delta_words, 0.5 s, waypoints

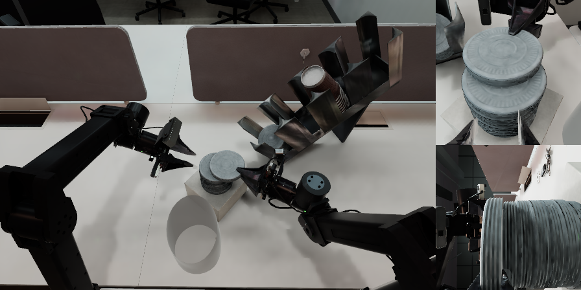R 55 558 334, -88 0 47, 0 100 0, 12. L -83 547 370, 90 41 -14, -15 0 -99, 35. Camera 733, -1 80 61, 100 1 0

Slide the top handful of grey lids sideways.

R right 22 up 36 away 2 tipaway 4 cw 8 tipright 7 close 12 L right 1 down 10 close 1
